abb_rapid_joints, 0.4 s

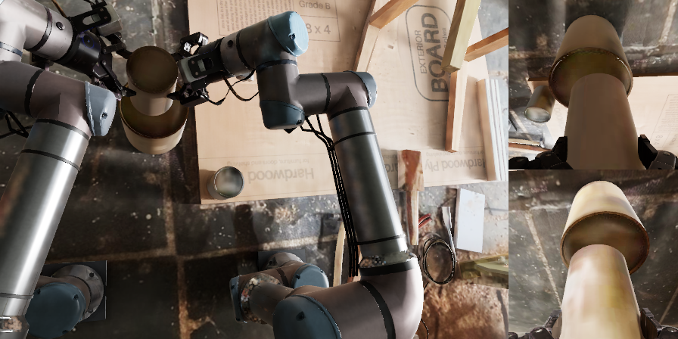R joints 97 -86 93 -103 -51 -80, 497 62 348, 0 64 -77, -100 1 1, 82. L joints 75 -91 99 -111 -127 71, 497 143 352, 0 -64 -77, 100 1 0, 77. Camera 185 97 1118, 14 -27 -95, -3 -96 27
T_ROB_R: MoveAbsJ [97.3,-86.1,92.8,-102.6,-51.3,-79.5], vmax, fine, tool0;
T_ROB_R: g_MoveTo 82.0;
T_ROB_L: MoveAbsJ [74.9,-91.0,99.3,-110.5,-127.4,70.9], vmax, fine, tool0;
T_ROB_L: g_MoveTo 77.0;

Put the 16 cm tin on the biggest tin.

T_ROB_R: MoveAbsJ [96.7,-88.2,96.0,-103.5,-50.8,-80.5], vmax, fine, tool0;
T_ROB_R: g_MoveTo 42.6;
T_ROB_L: MoveAbsJ [73.5,-92.6,102.3,-113.1,-127.3,69.5], vmax, fine, tool0;
T_ROB_L: g_MoveTo 37.2;
